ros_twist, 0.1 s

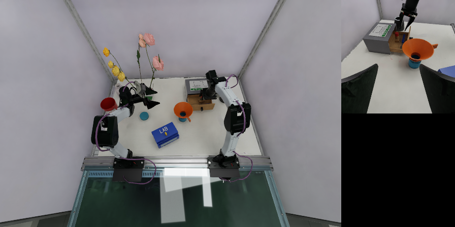R 431 -194 139, 30 4 -95, 95 7 30, 25. L 373 119 229, 27 -96 0, -96 -27 -1, 86. Camera -170 0 962, 50 3 -87, 0 -100 -3

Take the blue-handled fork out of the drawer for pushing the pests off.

right_twist: {linear: {x: 0.045, y: -0.086, z: -0.032}, angular: {x: -0.18, y: 0.49, z: 0.00}}
right_gripper: {position: 0.024}
left_twist: {linear: {x: 0.000, y: 0.000, z: 0.000}, angular: {x: 0.00, y: 0.00, z: 0.00}}
left_gripper: {position: 0.087}
